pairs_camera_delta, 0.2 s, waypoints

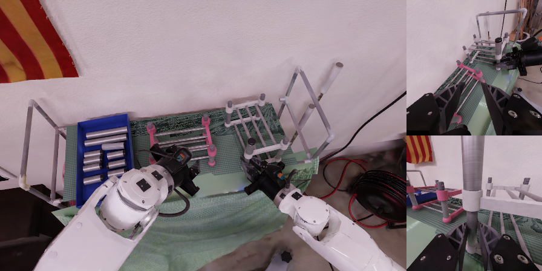R 133 82 842, -58 -55 60, 80 -50 32, 16. L -31 60 692, 41 -24 88, 68 72 -13, 41. Camera 813, 0 -50 -87

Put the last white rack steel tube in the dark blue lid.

R: position x=+0 y=+0 z=+0 rotation rx=+0.0 ry=+0.1 rz=+0.0 grip=-16 | L: position x=+68 y=+2 z=-6 rotation rx=+4.4 ry=+10.1 rz=-8.8
